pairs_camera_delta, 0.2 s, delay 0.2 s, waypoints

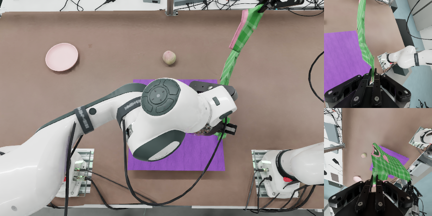R 276 -280 536, -33 31 89, 34 92 -19, 12. L 184 62 605, 55 21 81, 78 22 -59, 12. Camera 1042, -2 -32 -95

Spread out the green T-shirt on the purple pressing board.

R: position x=+21 y=+5 z=+37 rotation rx=+2.2 ry=+0.5 rz=+0.9 grip=-12 | L: position x=+66 y=-14 z=-64 rotation rx=-13.3 ry=+0.7 rz=-9.5 grip=-12
